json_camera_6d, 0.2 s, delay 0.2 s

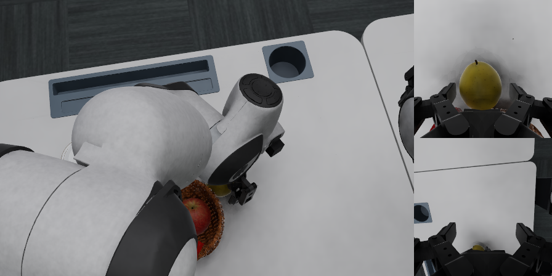R 309 -11 772, -2 36 93, 10 93 -35, 85. L 28 92 1045, -16 50 85, 60 73 -32, 77. Camera 1033, 0 -38 -92
{"right": {"position": [0.309, -0.011, 0.772], "rotation": [0.995, -0.082, 0.054, 0.096, 0.930, -0.354], "gripper": 0.085}, "left": {"position": [0.028, 0.092, 1.045], "rotation": [0.784, -0.459, 0.419, 0.599, 0.735, -0.317], "gripper": 0.077}}

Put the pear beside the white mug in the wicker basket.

{"right": {"position": [0.309, -0.011, 0.772], "rotation": [0.995, -0.082, 0.054, 0.096, 0.930, -0.354], "gripper": 0.085}, "left": {"position": [0.031, 0.089, 1.051], "rotation": [0.781, -0.466, 0.416, 0.603, 0.737, -0.305], "gripper": 0.034}}
